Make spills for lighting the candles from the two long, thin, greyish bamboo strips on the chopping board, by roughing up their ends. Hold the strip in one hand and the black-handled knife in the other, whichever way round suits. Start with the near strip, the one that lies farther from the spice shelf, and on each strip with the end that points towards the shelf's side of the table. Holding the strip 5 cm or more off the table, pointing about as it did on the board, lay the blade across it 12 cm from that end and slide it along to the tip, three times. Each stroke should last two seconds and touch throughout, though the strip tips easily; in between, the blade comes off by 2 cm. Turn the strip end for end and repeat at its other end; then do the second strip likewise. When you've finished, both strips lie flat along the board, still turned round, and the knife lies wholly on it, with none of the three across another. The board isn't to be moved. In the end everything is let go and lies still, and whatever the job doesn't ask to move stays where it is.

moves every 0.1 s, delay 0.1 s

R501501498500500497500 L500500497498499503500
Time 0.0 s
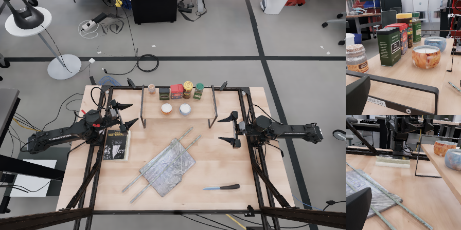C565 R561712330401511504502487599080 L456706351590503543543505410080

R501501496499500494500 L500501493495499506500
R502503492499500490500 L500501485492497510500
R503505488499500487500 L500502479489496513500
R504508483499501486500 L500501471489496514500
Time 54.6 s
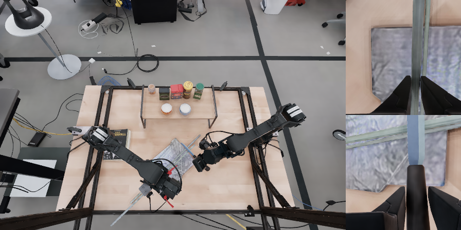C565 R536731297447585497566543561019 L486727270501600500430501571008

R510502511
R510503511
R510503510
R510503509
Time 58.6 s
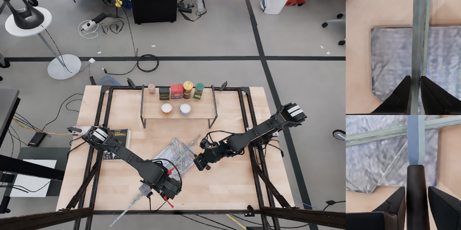C565 R538735298447585497566543561019 L486728270501600500430501571008

R510504511
R510503511
R510503510
R510504510
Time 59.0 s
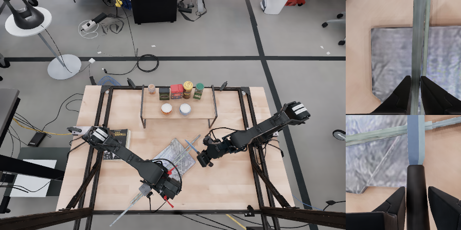C565 R542737302447585497566543561019 L486727270501600500430501571008

R507497507
R505490505
R496480496
R488475488
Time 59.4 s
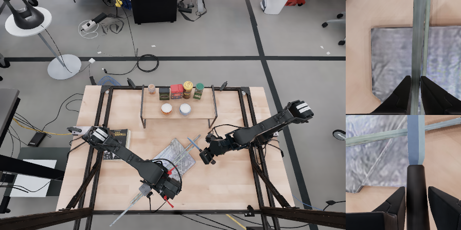C565 R543733304448585497566543562019 L486727270501600500430501571008

R490483490
R496495497
hold
hold
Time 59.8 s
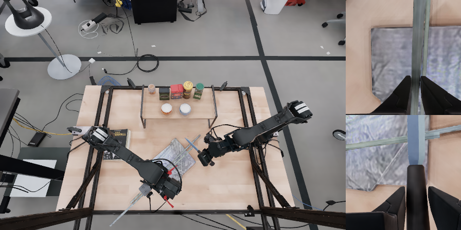C565 R541729301447585497566543562019 L486727270501600500430501571008

hold
R489497490
R479495480
R477493478
R477494478
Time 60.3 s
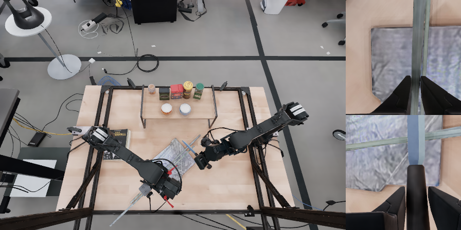C565 R534728295447585497566543562019 L486727270501600500430501571008

R476494476
R475492475
R476496476
R478500478
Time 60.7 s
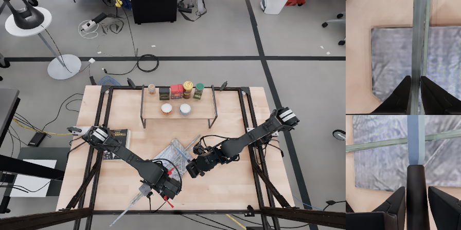C565 R525726286447585497566543562019 L486727270501600500430501571008

R485510485
R491515492
R496517497
R498514498
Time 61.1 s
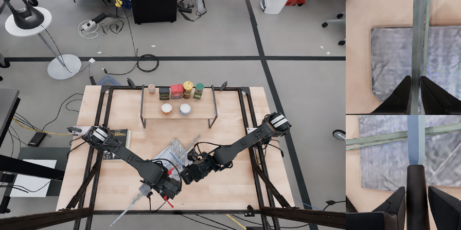C565 R520731282448585497566542562019 L486727270501600500430501571008

R503510503
R507505508
R511505510
R511504509
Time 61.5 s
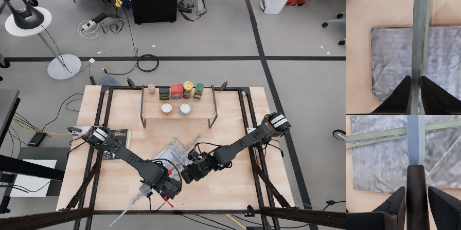C565 R523734285448585498566543562019 L486728270501600500430501571008

R510504510
R510504510
R510504510
R510504510
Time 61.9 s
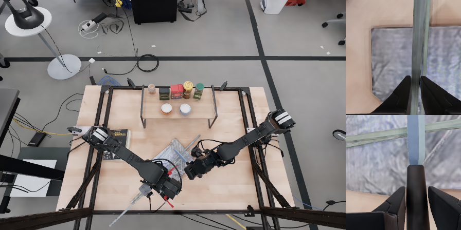C565 R527736289448585498566543561019 L486728270501600500430501571008

R510504510
R511504510
R510504510
R510503510
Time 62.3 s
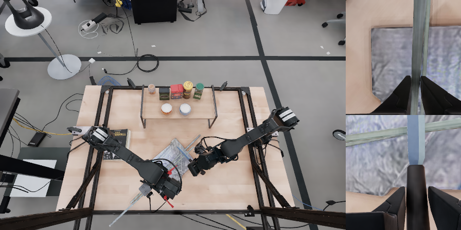C565 R531737292448585497566543561019 L486727270501600500430501571008

R510503509
R510504509
R510505510
R510505510
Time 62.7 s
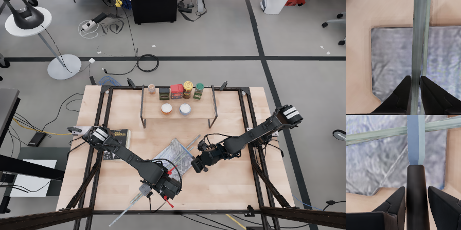C565 R535738296447585497566543561019 L486727270501600500430501571008

R510504509
R509503509
R509503509
R510504509
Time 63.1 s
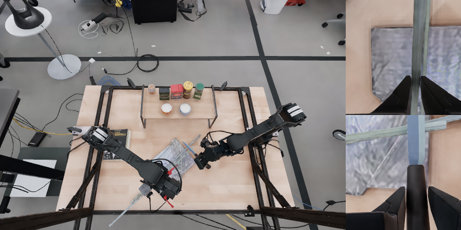C565 R539740300447585497566543561019 L486727270501600500430501571008

R510504510
R510504510
R508497507
R505490505
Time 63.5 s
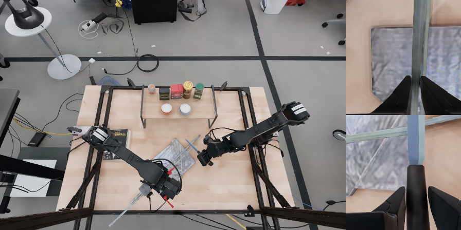C565 R543741304447585497566543561019 L486727270501600500430501571008

R500476500 L500500501500495500493
R496467496 L501500500500489500493
R495470494 L500500500499489501493
R496471496 L500500500499481501493
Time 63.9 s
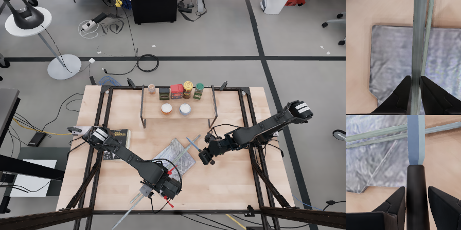C565 R542730303447585497566543562019 L486727270501600500422501563008

R496468495 L500501500499472501493
R496470496 L500501500499474500493
R496473496 L500501500500468500493
R496473496 L500500499499463501493
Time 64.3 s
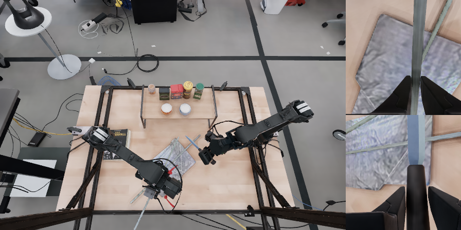C565 R540719302448585497566543562019 L486728270501600500405501532008

R496475497 L500500499499465501493
R498481497 L500500501499467501493
R499484497 L499501500499466501493
R498486498 L499501500499468501493
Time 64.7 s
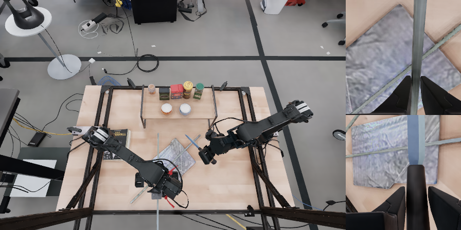C565 R539711300447585497566543562019 L486727270500600500402500480008

R499491499 L500501500500479500493
R499493499 L500501499500473500493
R499493499 L499500500499464501493
R499493499 L500501500499465501493
